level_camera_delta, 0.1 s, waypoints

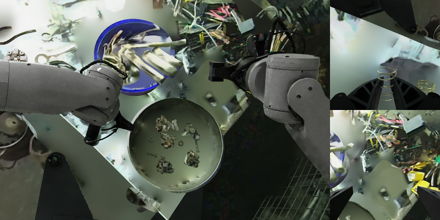R 247 654 329, -3 84 54, 100 1 5, 89. L -48 836 245, 3 100 8, -93 0 37, 20. Camera 852, 12 94 33, 99 -13 0

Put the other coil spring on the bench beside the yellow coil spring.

R502516477493502509459 L500501499500501500524
